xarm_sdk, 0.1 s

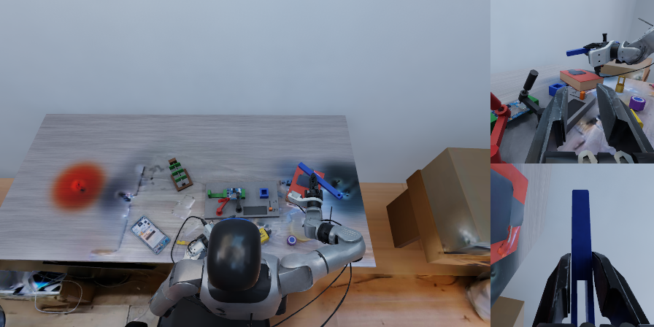R 366 -257 135, 99 -10 -4, 6 27 96, 18. L 204 30 109, 58 -79 20, -81 -59 4, 26. Camera -99 -28 1049, 50 3 -87, 2 -100 -2
right.set_servo_cartesian([366.0, -256.7, 135.3, 92.3, 15.7, 84.8])
right.set_gripper_position(189)
left.set_servo_cartesian([203.6, 29.9, 108.6, 11.4, -78.2, 115.0])
left.set_gripper_position(274)

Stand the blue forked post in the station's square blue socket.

right.set_servo_cartesian([367.0, -229.1, 147.9, 84.6, 31.2, 95.7])
right.set_gripper_position(0)
left.set_servo_cartesian([203.7, 29.8, 108.5, 11.3, -78.2, 115.1])
left.set_gripper_position(282)
